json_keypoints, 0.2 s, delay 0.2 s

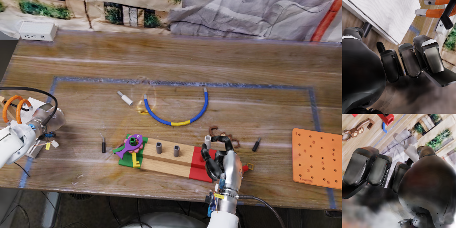R 452 -109 182, 76 62 -17, -64 77 -3, 16, tips 1 -148 241, 0 -174 241, 9 -146 145, 33 -145 138, 48 -147 128. L 513 431 65, 16 47 -87, 95 -31 0, 33, tips -38 148 232, -37 190 232, -13 155 133, 7 158 128, 24 168 121. Camera -8 -32 1105, 51 4 -86, 8 -100 0
{"right": {"points": [360.3, -184.3, 202.9, 463.2, -123.2, 182.8, 440.2, -95.5, 181.6], "thumb": [1.5, -147.9, 241.2], "index": [0.5, -174.3, 241.5], "middle": [9.0, -145.7, 144.6], "ring": [32.9, -145.4, 137.7], "little": [48.2, -147.3, 128.2]}, "left": {"points": [493.9, 373.7, 168.7, 538.3, 422.2, 65.0, 487.9, 438.9, 64.8], "thumb": [-37.8, 147.8, 232.1], "index": [-36.9, 189.7, 231.6], "middle": [-13.0, 155.2, 133.2], "ring": [7.2, 158.4, 128.1], "little": [23.7, 168.3, 120.8]}}

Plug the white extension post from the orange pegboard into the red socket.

{"right": {"points": [354.6, -176.9, 169.0, 456.3, -112.4, 168.7, 444.2, -96.4, 168.8], "index": [0.5, -174.0, 241.4]}, "left": {"points": [494.0, 373.8, 168.7, 539.6, 422.0, 65.0, 486.7, 439.5, 64.8], "thumb": [-37.9, 147.9, 232.1], "index": [-36.7, 189.0, 231.5], "middle": [-12.9, 155.2, 133.3]}}
